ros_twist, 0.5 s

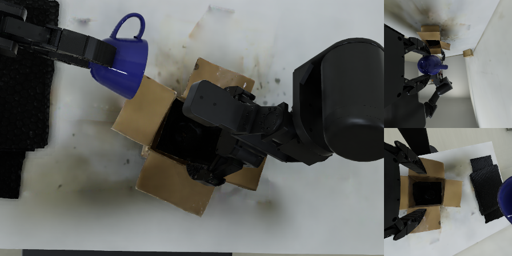R 234 -15 123, 8 24 -97, 95 -31 0, 105. L 306 166 276, -15 -98 -12, -15 -10 98, 66. Camera 134 212 925, 13 -25 -96, 5 -96 26

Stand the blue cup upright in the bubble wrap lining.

right_twist: {linear: {x: 0.049, y: -0.011, z: 0.137}, angular: {x: 0.77, y: 0.78, z: -0.52}}
right_gripper: {position: 0.032}
left_twist: {linear: {x: -0.002, y: -0.037, z: 0.012}, angular: {x: -0.18, y: 0.09, z: 0.08}}
left_gripper: {position: 0.047}
